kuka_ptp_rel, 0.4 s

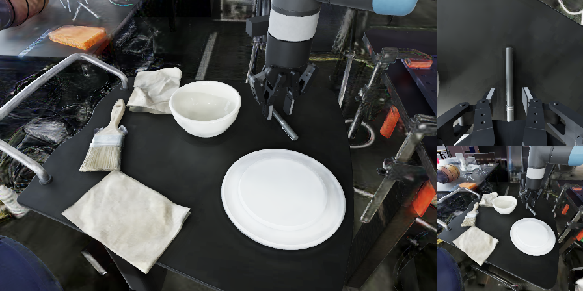R joints -204 -59 140 -171 -90 39, 401 -34 28, 1 0 -100, -89 -46 0, 36. Camera 457 457 393, 10 -71 -70, -99 -12 -1

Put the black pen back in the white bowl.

PTP_REL {A1 -0.08, A2 -0.07, A3 0.03, A4 0.05, A5 0.00, A6 -0.08}
GRIP(36.1)
